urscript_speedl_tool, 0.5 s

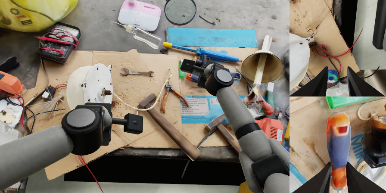R 281 824 456, 1 97 24, 36 -23 90, 21. L -77 649 191, 0 100 -1, -1 -1 -100, 28. Camera 844, 6 90 42, 100 -6 0

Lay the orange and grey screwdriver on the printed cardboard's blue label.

speedl(in_tool([0.001, 0.006, -0.077, 0.00, 0.00, 0.00]), a=5) # right
rq_move(255) # right
speedl(in_tool([0.000, 0.000, 0.000, 0.00, 0.00, 0.00]), a=5) # left
rq_move(174) # left
